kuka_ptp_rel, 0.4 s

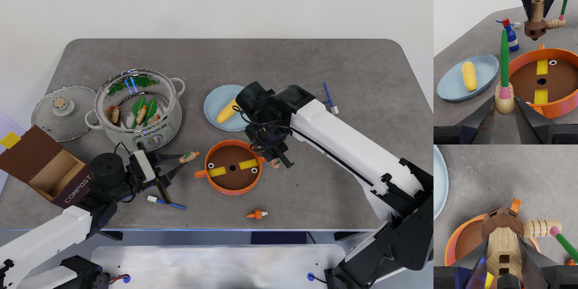R joints 37 98 89 -68 11 92, 309 -118 148, 24 -5 -97, -82 -55 -17, 26. L joints -22 69 20 31 32 30, 275 92 139, 53 -80 -27, -84 -45 -30, 18. Camera -3 3 739, 47 0 -88, -2 -100 0

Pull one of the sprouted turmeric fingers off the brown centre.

R: PTP_REL {A1 2.27, A2 -6.10, A3 -15.86, A4 6.51, A5 13.95, A6 4.22}
R: GRIP(0.0)
L: PTP_REL {A1 5.86, A2 12.52, A3 1.20, A4 11.61, A5 16.14, A6 -0.38}
L: GRIP(0.0)
